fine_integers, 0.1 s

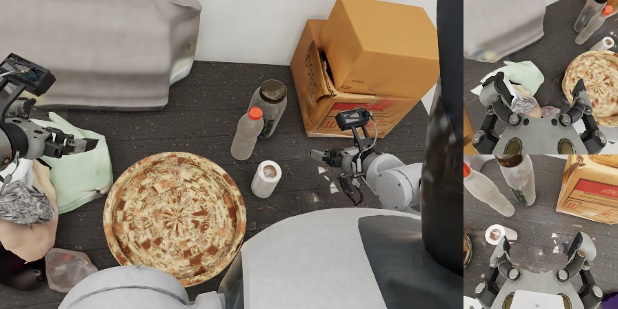R 423 -206 191, 76 18 -62, 24 -97 2, 121. L 373 391 328, 68 -37 -63, -48 -88 0, 121. Camera -1 204 855, 51 -18 -84, -9 -98 16
42289,-20589,19096,-27313,-3517,-13192,12060,37319,39145,32767,25712,-6555,12342,12060

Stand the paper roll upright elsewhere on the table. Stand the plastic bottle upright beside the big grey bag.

39022,-16245,17278,-27080,-5151,-12033,12060,39014,33889,31361,25285,-8031,11618,12060
